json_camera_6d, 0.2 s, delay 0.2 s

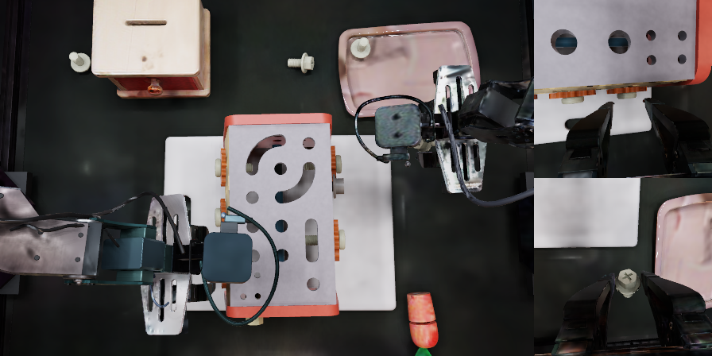R 215 -52 620, -15 5 99, -6 -100 4, 30. L -76 116 575, 41 24 88, 2 96 -27, 34. Camera 698, -1 -12 -99
{"right": {"position": [0.215, -0.052, 0.620], "rotation": [-0.986, 0.056, -0.155, -0.063, -0.997, 0.043], "gripper": 0.030}, "left": {"position": [-0.076, 0.116, 0.575], "rotation": [0.912, -0.133, -0.389, 0.024, 0.962, -0.271], "gripper": 0.034}}

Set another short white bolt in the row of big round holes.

{"right": {"position": [0.170, -0.060, 0.571], "rotation": [-0.947, 0.020, -0.322, -0.015, -1.000, -0.021], "gripper": 0.000}, "left": {"position": [-0.109, 0.092, 0.574], "rotation": [0.922, -0.113, -0.370, 0.020, 0.969, -0.248], "gripper": 0.034}}
